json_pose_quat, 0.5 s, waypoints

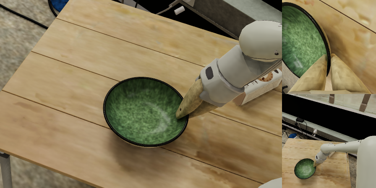R 468 96 52, -17 49 -86, 27 -81 -51, 9. Camera -151 168 853, 63 3 -78, 19 -98 11
{"arm": {"position": [0.468, 0.096, 0.052], "rotation": [0.263, -0.952, -0.153, 0.045], "gripper": 0.009}}

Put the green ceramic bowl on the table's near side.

{"arm": {"position": [0.455, 0.018, 0.050], "rotation": [0.263, -0.958, -0.106, 0.032], "gripper": 0.000}}
